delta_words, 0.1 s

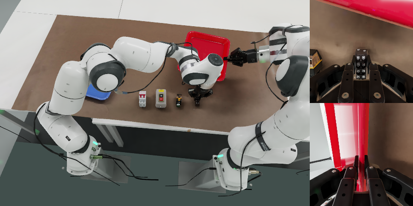R 427 855 721, -83 51 25, 49 86 -15, 11. L 263 962 520, 0 100 0, 100 0 -2, 25. Camera 988, 2 89 45, 100 -2 0

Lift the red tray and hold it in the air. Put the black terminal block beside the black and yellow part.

R left 1 near 1 tipaway 0 close 11 L left 2 up 3 near 1 tipaway 0 close 25
